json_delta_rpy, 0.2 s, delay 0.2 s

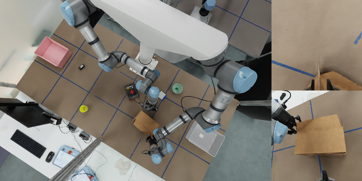R 416 304 270, 39 26 -88, -16 -93 -34, 0. L 653 467 83, -28 -16 -95, 42 -91 3, 30. Camera 445 151 1362, -10 -6 -99, -50 87 0

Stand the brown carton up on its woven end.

{"left": {"rotation": {"roll": -0.1, "pitch": 0.0, "yaw": -0.3}, "grip": 0.00}}
